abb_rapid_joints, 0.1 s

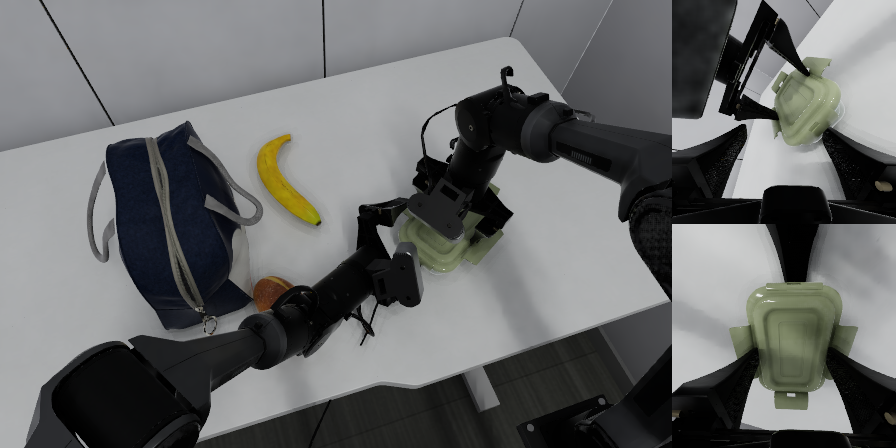R joints 5 104 -66 -1 55 -115, 333 -280 64, -1 0 -100, 87 50 -1, 84. L joints -57 136 -78 6 -38 54, 325 -205 63, 49 -83 -26, -56 -7 -83, 100. Camera 30 -6 671, 49 -15 -86, -29 -96 0
T_ROB_R: MoveAbsJ [5.3,103.9,-66.4,-1.5,55.1,-115.4], vmax, fine, tool0;
T_ROB_R: g_MoveTo 83.9;
T_ROB_L: MoveAbsJ [-56.5,135.9,-78.4,6.4,-37.6,54.1], vmax, fine, tool0;
T_ROB_L: g_MoveTo 99.8;

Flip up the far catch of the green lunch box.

T_ROB_R: MoveAbsJ [5.5,105.4,-63.8,-1.1,54.5,-115.5], vmax, fine, tool0;
T_ROB_R: g_MoveTo 79.7;
T_ROB_L: MoveAbsJ [-56.3,132.7,-74.1,5.6,-46.6,54.2], vmax, fine, tool0;
